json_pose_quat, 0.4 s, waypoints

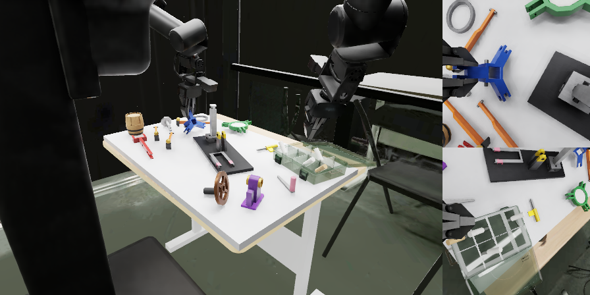R 364 -296 138, 14 40 -91, 85 -52 -11, 0. L 324 244 79, -2 16 -99, -99 -13 0, 18. Camera -279 -695 402, 59 71 -40, 77 -64 0
{"right": {"position": [0.364, -0.296, 0.138], "rotation": [0.148, -0.858, -0.465, -0.159], "gripper": 0.000}, "left": {"position": [0.324, 0.244, 0.079], "rotation": [0.053, -0.750, 0.656, 0.061], "gripper": 0.018}}

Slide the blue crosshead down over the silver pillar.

{"right": {"rotation": [0.147, -0.858, -0.466, -0.159]}, "left": {"position": [0.326, 0.235, 0.127], "rotation": [0.000, -0.732, 0.681, 0.033], "gripper": 0.000}}
